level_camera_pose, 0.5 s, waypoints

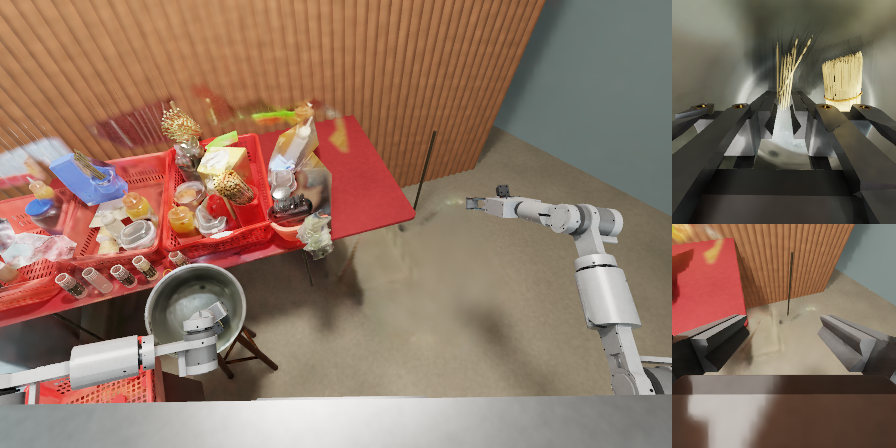R 428 728 649, -2 67 74, 100 0 3, 74. L -397 936 382, -30 86 41, -79 2 -61, 15. Base. Camera 946, -2 79 61, 100 2 0
R607682412498567574600500503074 L401734346470586541421502439015 B500500500

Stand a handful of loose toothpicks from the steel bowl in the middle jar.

L402726343464576554418503443010
